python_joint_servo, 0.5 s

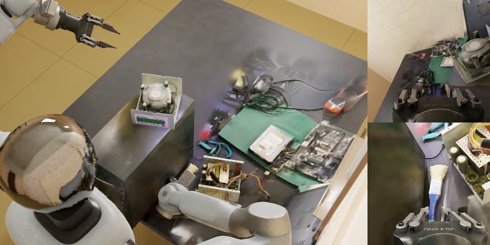R joints 8 71 -92 103 131 21 43, 427 81 15, 48 36 -80, 14 -93 -34, 24. L joints 26 17 -3 -95 -56 4 64, 475 385 517, 60 -59 -54, -79 -35 -51, 45. Camera -145 -450 1473, 44 39 -81, 66 -75 0
right.servo_j([0.137, 1.246, -1.610, 1.805, 2.281, 0.359, 0.752])
right.gripper.move(0.024)
left.servo_j([0.456, 0.289, -0.060, -1.661, -0.972, 0.077, 1.113])
left.gripper.move(0.045)

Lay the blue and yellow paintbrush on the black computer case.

right.servo_j([0.154, 1.314, -1.595, 1.787, 2.265, 0.303, 0.932])
right.gripper.move(0.023)
left.gripper.move(0.046)
